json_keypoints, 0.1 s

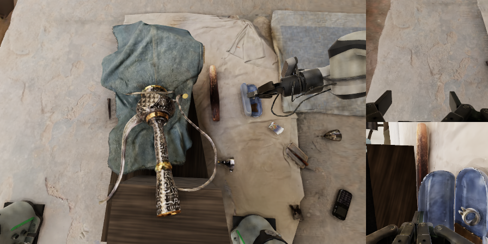R 548 -453 76, -14 90 -41, 2 -41 -91, 3. L 345 528 381, 46 -1 -89, 0 -100 1, 88. Camera 297 -196 685, 20 3 -98, 5 -100 -2
{"right": {"points": [564.1, -560.9, 125.8, 547.5, -448.1, 86.6, 548.0, -457.4, 66.0]}, "left": {"points": [290.2, 528.8, 487.8, 345.6, 473.7, 382.0, 345.1, 581.4, 380.5]}}

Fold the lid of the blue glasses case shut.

{"right": {"points": [569.6, -571.9, 110.1, 554.0, -455.5, 83.6, 554.2, -461.7, 64.2]}}
